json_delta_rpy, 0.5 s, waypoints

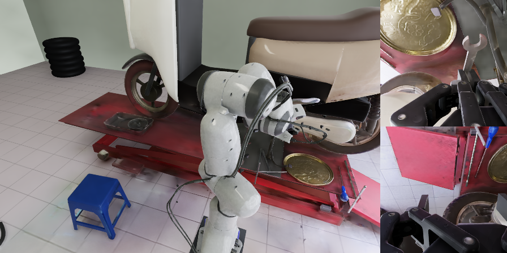R 348 -382 397, 49 1 -87, 0 100 2, 89. L 516 131 262, 53 -26 -81, 42 91 -1, 8. Camera -527 258 900, 78 31 -54, 37 -93 0

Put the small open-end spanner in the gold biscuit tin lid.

{"left": {"position": {"x": 9.9, "y": -52.0, "z": -62.6}, "rotation": {"roll": 1.3, "pitch": 2.0, "yaw": 0.3}, "grip": 0.00}}
